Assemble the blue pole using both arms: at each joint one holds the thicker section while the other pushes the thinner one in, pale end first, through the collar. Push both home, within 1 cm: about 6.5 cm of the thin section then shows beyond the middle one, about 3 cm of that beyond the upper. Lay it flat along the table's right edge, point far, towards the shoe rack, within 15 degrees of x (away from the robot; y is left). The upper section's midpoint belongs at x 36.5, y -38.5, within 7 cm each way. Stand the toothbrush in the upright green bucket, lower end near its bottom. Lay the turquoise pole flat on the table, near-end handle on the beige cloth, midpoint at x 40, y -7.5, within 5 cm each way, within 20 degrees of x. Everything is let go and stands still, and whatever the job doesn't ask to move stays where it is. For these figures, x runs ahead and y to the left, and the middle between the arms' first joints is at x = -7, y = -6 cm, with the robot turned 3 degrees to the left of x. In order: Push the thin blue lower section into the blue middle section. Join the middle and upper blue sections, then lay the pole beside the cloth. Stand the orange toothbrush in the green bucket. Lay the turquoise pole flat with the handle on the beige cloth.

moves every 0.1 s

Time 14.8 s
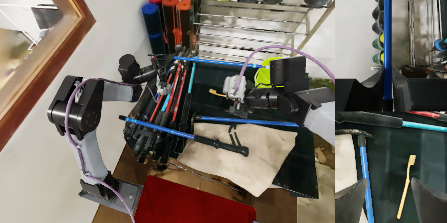C563 R534626318427557536523470593066 L491616369595500532500600501010

R467540499483488511500 L494488494
R473523501489490510500 L496490493
R483506503495494507500 L497491493
R489500504498497505500 L497491493
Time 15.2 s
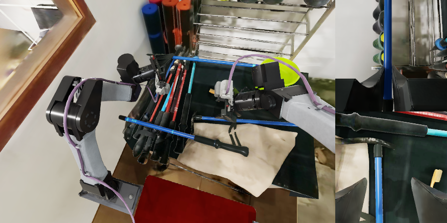C563 R527635316420555523516484597066 L491616369595500531500600501010

R493499504499498503500 L497491494
R495500504 L497491494
R496501505 L498492495
R496502505 L499497497
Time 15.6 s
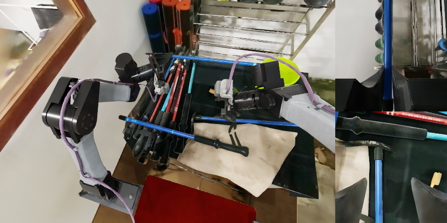C563 R526634317418553522516484597066 L490613368595499531501600502010

R497503503 L499501498
R498503501 L500503499
hold
hold
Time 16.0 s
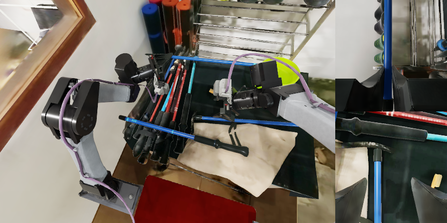C563 R526634317418553521515484598066 L490614368595499531501600501010

hold
hold
hold
R500505500499500500464
R499509499498500499464
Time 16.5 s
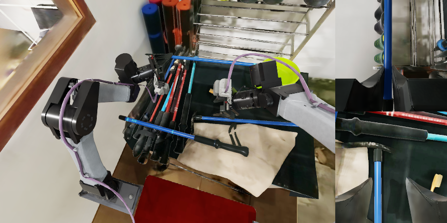C563 R526635317418553521515485598040 L490614368595499531501600501010

R497520498495499499481
R496529497494499498500
R497535495492499498500
R499536494492499498500
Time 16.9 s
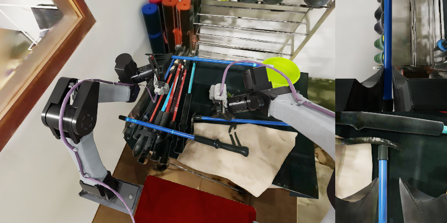C563 R524643316418556516514492599030 L490614368595499531501600501010

R501531495493500498500
R502526496495500499500
R501517498497500499500
R501511498
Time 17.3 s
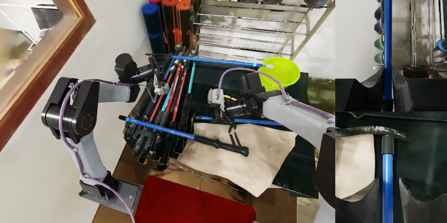C563 R524653314419558511514500599030 L490614368595499531501600501010

R501506500
R501505500
R501505499
R501505499
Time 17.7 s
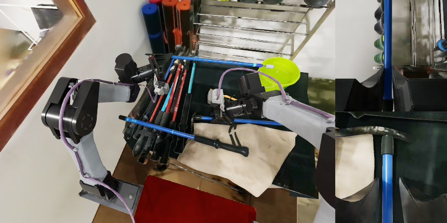C563 R524653315419558511514500599030 L490614368595499531501600501010

R501505499
R501505499
R501505498
R502505498
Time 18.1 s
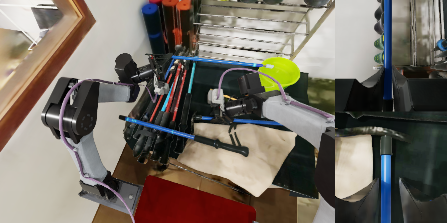C563 R524653315419557512514499599030 L490614368595499531501600501010

R502505497
R502505497
R502505497
R502505497
R502505497
R502504497498500499470
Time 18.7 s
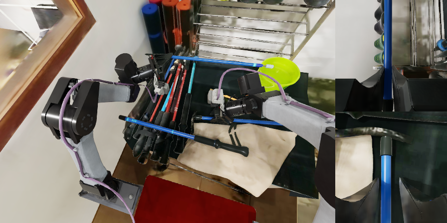C563 R524653315419557512513499599022 L490614368595499531501600501010

R502502497498500499470
R503502498498500498487
R502501500499501498487
R502498500500501499487
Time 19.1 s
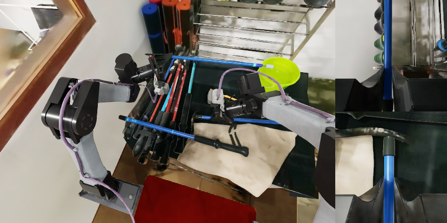C563 R524653315418557511513499599014 L490614368595499531501600501010

R502496501
R502486500503501498490
R502476501506501498490
R509462500511501498490
R516448501516502497490
R530435503523503496490
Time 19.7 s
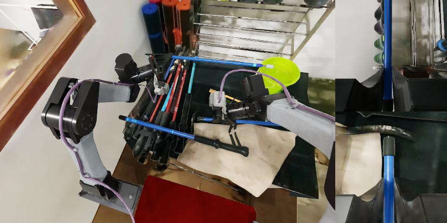C563 R526648311420558514513495599014 L490614368595499531501600501010

R543429505528504496490
R560434507531506495490 L500500497
R568442508532506494490 L500501494
R571448507533505493490 L499504485
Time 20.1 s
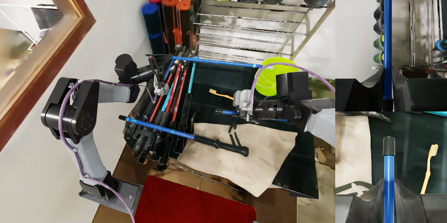C563 R541634311423556531519474595014 L490614367595500531500600500010

R572451505534504492490 L498504478
R572454504536504491490 L498505471
R571457502538503490490 L498506467
R571463500540502489490 L500507466
